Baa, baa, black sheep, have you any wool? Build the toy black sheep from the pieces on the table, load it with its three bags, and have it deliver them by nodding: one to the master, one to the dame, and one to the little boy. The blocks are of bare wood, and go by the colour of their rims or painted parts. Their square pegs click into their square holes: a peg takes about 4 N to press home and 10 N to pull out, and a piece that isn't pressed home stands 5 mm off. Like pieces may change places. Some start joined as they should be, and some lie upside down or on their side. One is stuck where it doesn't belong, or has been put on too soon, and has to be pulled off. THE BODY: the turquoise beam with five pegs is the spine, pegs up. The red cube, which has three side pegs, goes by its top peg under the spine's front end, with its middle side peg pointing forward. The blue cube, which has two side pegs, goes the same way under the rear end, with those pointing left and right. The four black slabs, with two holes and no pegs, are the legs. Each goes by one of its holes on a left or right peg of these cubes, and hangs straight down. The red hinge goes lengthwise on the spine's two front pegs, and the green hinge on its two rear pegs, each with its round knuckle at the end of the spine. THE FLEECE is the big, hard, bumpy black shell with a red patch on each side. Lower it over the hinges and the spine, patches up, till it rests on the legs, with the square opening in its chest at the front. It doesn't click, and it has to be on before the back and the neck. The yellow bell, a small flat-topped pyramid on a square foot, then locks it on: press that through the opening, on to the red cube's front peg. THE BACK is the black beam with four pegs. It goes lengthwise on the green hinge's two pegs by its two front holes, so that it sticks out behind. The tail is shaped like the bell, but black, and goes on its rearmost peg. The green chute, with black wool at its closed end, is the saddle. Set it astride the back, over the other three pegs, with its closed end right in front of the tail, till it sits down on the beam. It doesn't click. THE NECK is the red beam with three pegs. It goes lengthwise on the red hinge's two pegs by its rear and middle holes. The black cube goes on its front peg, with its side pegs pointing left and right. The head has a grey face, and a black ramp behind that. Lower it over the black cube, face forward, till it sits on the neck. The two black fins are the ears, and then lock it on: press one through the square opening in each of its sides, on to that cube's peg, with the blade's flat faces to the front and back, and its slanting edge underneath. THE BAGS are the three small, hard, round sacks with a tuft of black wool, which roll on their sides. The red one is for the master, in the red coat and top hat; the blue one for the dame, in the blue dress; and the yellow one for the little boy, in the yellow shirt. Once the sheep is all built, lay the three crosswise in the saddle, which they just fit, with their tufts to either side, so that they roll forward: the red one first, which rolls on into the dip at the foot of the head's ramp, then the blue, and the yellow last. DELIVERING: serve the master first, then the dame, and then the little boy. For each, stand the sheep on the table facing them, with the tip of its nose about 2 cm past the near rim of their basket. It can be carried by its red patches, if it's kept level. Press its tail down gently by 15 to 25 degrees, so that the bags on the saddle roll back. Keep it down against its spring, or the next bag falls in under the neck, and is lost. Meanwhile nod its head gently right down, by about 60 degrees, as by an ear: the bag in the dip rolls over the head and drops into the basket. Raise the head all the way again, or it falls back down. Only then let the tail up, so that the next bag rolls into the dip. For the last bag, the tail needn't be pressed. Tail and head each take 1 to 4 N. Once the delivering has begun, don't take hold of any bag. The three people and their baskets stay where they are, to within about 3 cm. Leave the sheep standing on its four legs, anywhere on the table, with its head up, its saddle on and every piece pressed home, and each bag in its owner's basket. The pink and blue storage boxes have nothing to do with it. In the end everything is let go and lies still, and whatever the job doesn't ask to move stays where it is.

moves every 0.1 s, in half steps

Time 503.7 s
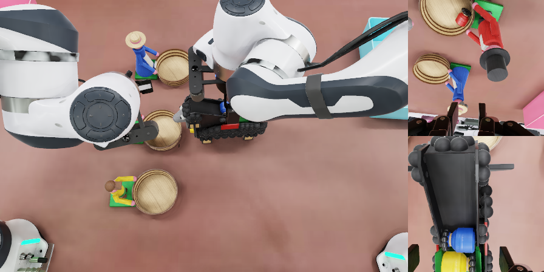C569 R513682338500600500494500600088e603566278 L450654339480580557404494474024e366551252

R502540497500490500500
R499544502500492500500
R497542505500494500500
R494542508
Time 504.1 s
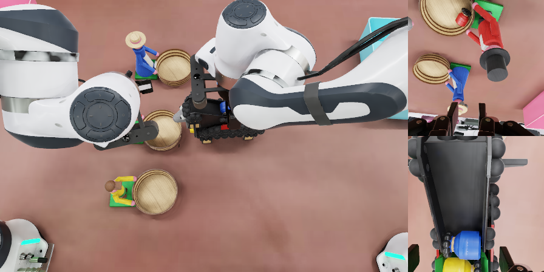C569 R513687337500600500493500600088e603567279 L450654339480580557404494474024e366551252

R494538508
R493534510
R494532508
R494530508
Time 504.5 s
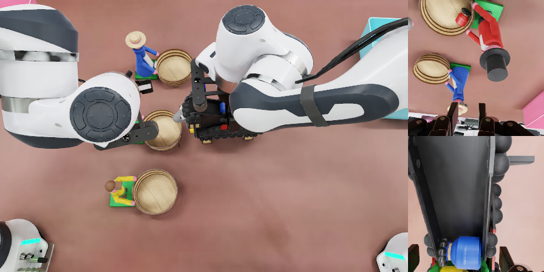C569 R513691337499600500492500600088e602568280 L450654339480580557404494474024e366551252

R494526508
R494522508
R494520508
R494516508
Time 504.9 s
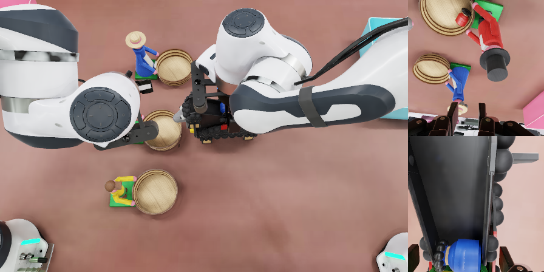C569 R513692337499600500492500600088e601569281 L450654339480580557404494474024e366551252

R494514508
R494514508
R494514508
R494512506
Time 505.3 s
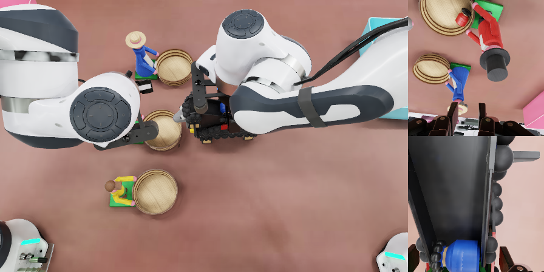C569 R513693337500600500491500600088e601569282 L450654339480580557404494474024e366551252

R492508504
R492504504
R492498504
R493496503
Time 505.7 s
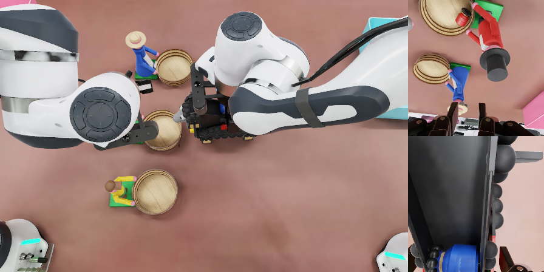C569 R513695338500600500491499600088e600570282 L450654339480580557404494474024e366551252

R496496502
hold
hold
hold
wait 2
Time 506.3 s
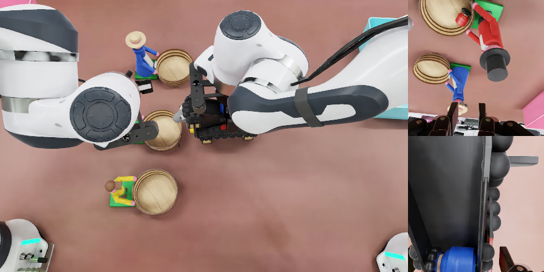C569 R512694338500600501491499600088e600570282 L450654339480580557404494474024e366551252

R501500498499500497460
R501500498501500498460
R500500500500500500460
R500500500500500500460
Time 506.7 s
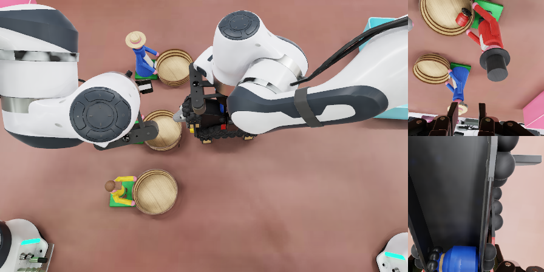C569 R513694338500600500490500600073e600570282 L450654339480580557404494474024e366551252

R500500500500500500460
R500500500500500500460
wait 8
R500490500
R500480500
R500452500
R500426500
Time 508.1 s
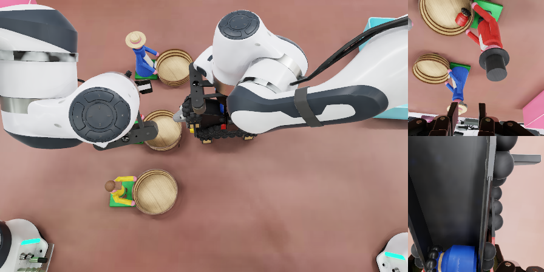C569 R513694338501600500490500600073e600570282 L449654339480580557404494474024e366551252

R503396528
R502372554
R503380579501498506490
R506400595500496507490
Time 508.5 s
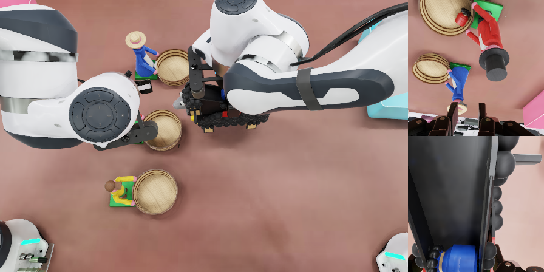C569 R514685345503600501491500600073e601570283 L449654339480580557404494474024e366551252

R507426598500496507490
R503450572498496506490
R494464570497496508490
R489468574497494508490
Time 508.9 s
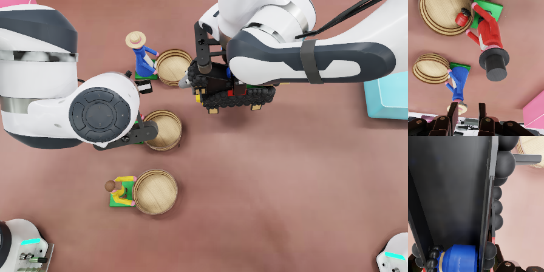C569 R517682358503600501491499600073e601572287 L449654339480580557404494474024e366551252

R490466587498494506490
R489462574498494506490
R491460583500494507490
R492458588500494507490
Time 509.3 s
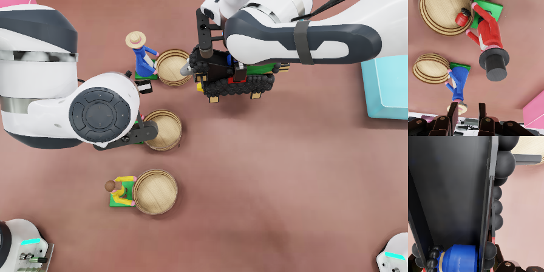C569 R518683368503600500490500600073e600577293 L449654339480580557404494474024e366551252

R495458598501494506490
R494458582501494506490
R493460587501494506490
R494460589501492506490
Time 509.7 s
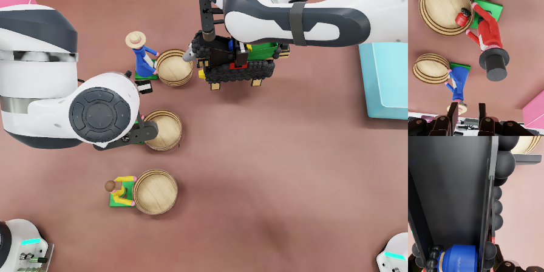C569 R519683380502600500490501600073e598584298 L449654339480580557404494474024e366551252

R494460599502492504490
R492458584502494504490
R492472584503494507490
R491484578503494507490
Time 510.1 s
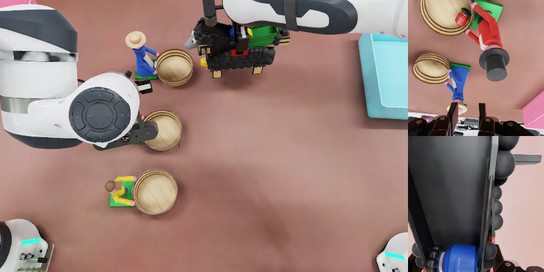C569 R520684391503600499490501599073e596592304 L449654339480580557404494474024e366551252

R492490574501492506490
R492488569501492506490
R489478553503494507490
R486476536504494505490
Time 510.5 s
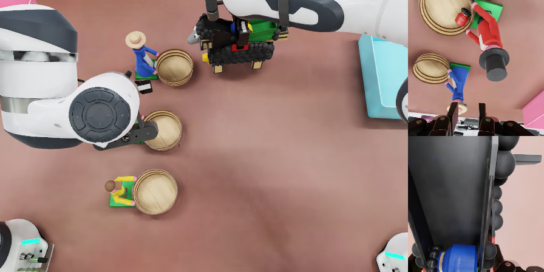C569 R521689399502600499489501599073e594602308 L449654339480580557404494474024e366551252

R484476521504494505490
R484474509504492505490
R486474507504492505490
R487472508504492505490
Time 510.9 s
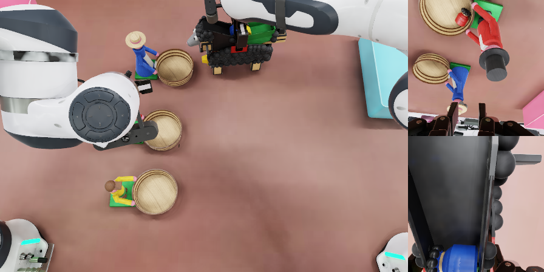C569 R521693399503600498489502599073e593604309 L449654339480580557404494474024e366551252

R488472511504494505490
R487470513506494506490
R487472513506494506490
R487478513506494506490
R487478513506494506490
R487478513506494506490
R487478513506494506490
R487478513506494506490
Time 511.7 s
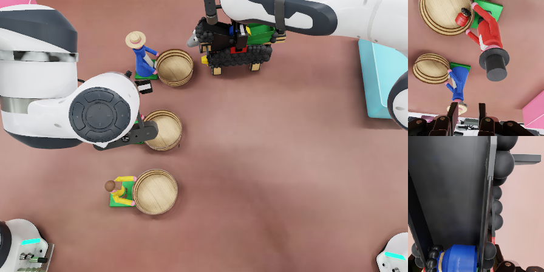C569 R521693400502600499488501599073e593605310 L449654339480580557404494474024e366551252

R491478511504494505490
R494476506
R497476501
R498478499
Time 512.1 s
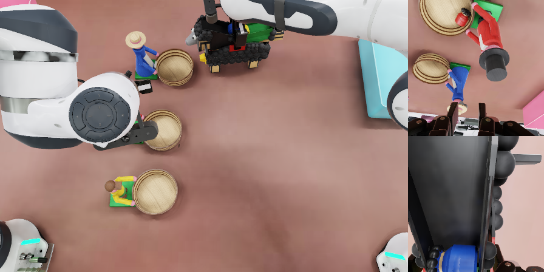C569 R520693402500600501486499599073e593605310 L449654339480580557404494474024e366551252

R499482497
R502486494
R503492492
R503498492
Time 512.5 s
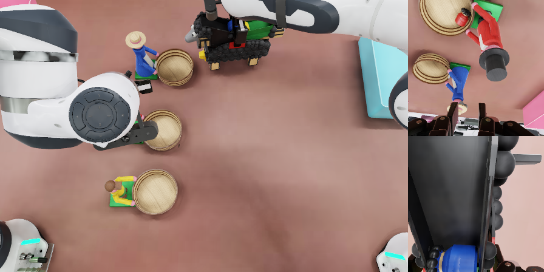C569 R519690402500600501486499599073e593604309 L449654339480580557404494474024e366551252

R501502491
R500504493
R499502494
R498502496
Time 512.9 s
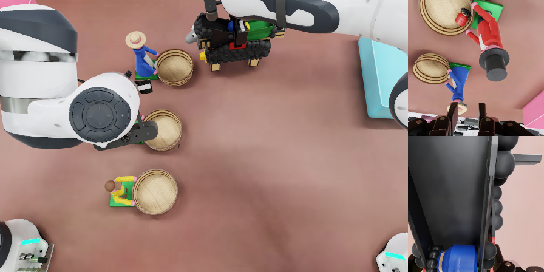C569 R520690401501600500486500599073e593604309 L449654339480580557404494474024e366551252

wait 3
R498510499
R498516499
R497520498
R496524499
R496524502
R495524504
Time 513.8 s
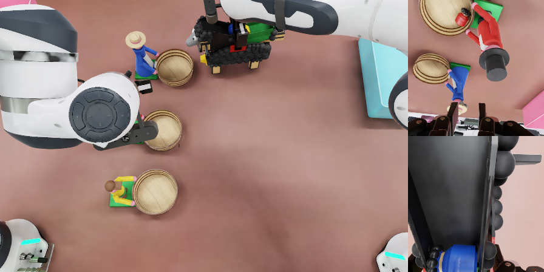C569 R520692400501600499485501599073e593604309 L449654339480580557404494474024e366551252

R494522506
R493522507
R493522510
R493522510
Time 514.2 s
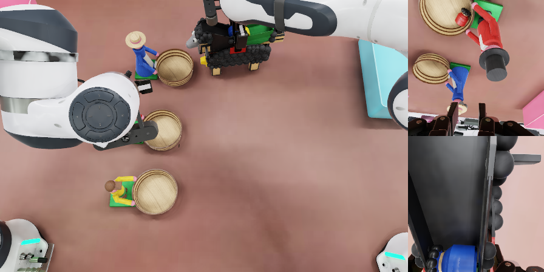C569 R520694400502600499485501599073e593605309 L449654339480580557404494474024e366551252

R493522510
R493522510
R493522510
R493522510
R494520508
R496518507
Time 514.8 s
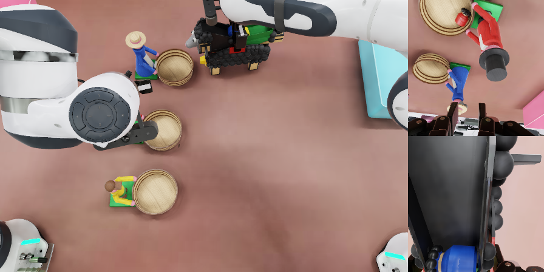C569 R519694400501600499485501599073e593605310 L449654339480580557404494474024e366551252

R496518507
R496518507
R497518505
R498518506
R499508502
R500498500500500500490
R500498500500500500515 L512506508504500501500
R501498498500500500515 L522512514506502502500
R501498498500500500515 L543524533513504502500
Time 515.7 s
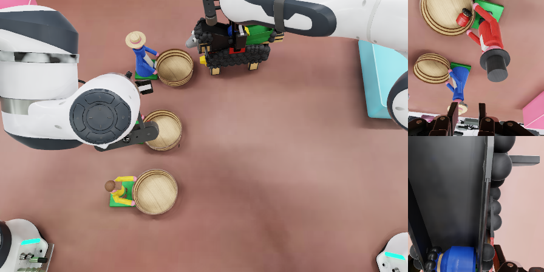C569 R519694401500600500485500599082e593605310 L450654339480579558404495474024e367551252

R501498498500500500511 L562536551518504502500
R508502491 L565540555517504504500
R509496489 L576548562517504504500
R509490489 L582550571518506505500
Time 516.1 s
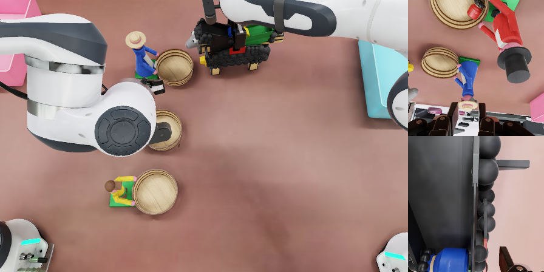C569 R518694402499600501485499599088e593605310 L457658343481574564403496475024e375551256

R509486489 L586548574521506504500
R509470489 L589550576521506504500
R509454489 L591552577521506504500
R509446489 L589552576521506504500
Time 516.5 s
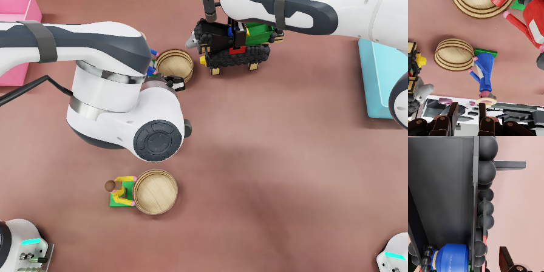C569 R519691402499600502485498599088e593604309 L467663351482567572403498478024e388554263

R508432488 L588552577521504504500
R506426487494500498500 L588552577521504504500
R504424486494500501500 L585550575523504505500
R518420491495498504464 L585550575523504505500
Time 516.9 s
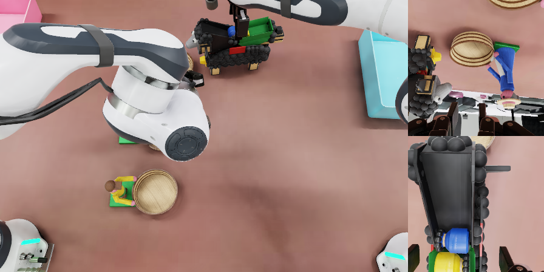C569 R519680402499600502486498599087e594601308 L478669359484561578402499480024e400559269

R534418492494498506464 L586550574524504507500
R550420493493498507465 L583548570524504507500
R575440492491498506481 L580548567524504507500
R591460489491496506500 L577546565523504505500
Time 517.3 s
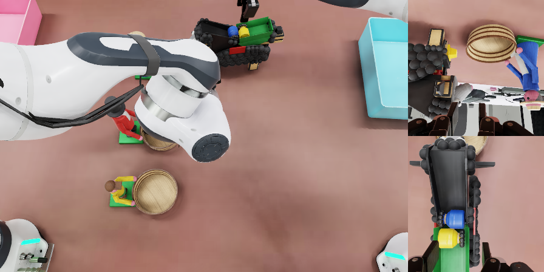C569 R525668405494600502487497599052e599595307 L488675367484553583402500482024e412567275

R601476485491496506500 L572544565523504505500
R604496485493496507500 L560538559521504504500
R602510484494498508500 L547532553518504505500
R599520481494498508500 L536526543514502504500
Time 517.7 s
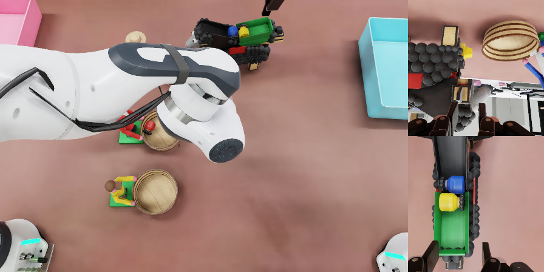C569 R539667408489599500487498599052e607587306 L496679372485547587401501483024e419574278

R570518477497496505500 L526518534512502503500
R554526476497496505500 L517510528509502504500
R538532475497496505500 L509508523509502504500
R531536475497496505500 L506508521509502504500
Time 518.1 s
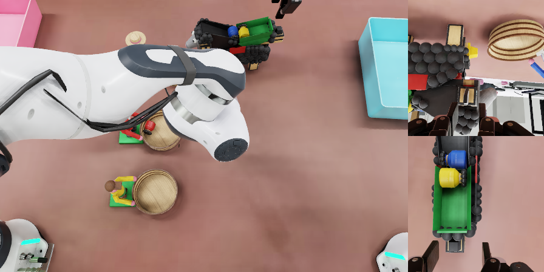C569 R548671408486599500487498599052e613584305 L498680374486546588401501483024e422576279

R529536478495496504500 L504508519507502504500
R528528480 L503510517507502504500
R520518480 L504512515505500503500
R515514481498498503500 L505510511
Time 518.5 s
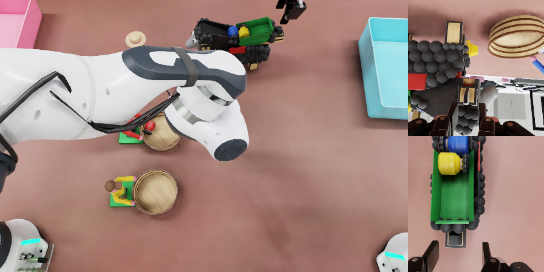C569 R551676408485599499487499599052e615583305 L498680375485544589401500484024e423577279

R512512482 L504506505
R512512482
R512514482498496503500
R512514482498496503500 L497494501
